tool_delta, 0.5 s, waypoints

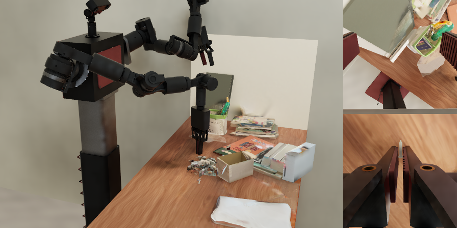R 135 844 1793, 0 100 0, 64 0 -77, 5. L 206 518 2202, 28 96 -8, 34 -17 -93, 86. Camera 860, 0 34 94, 100 0 0

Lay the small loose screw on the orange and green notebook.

R499501495500500499495
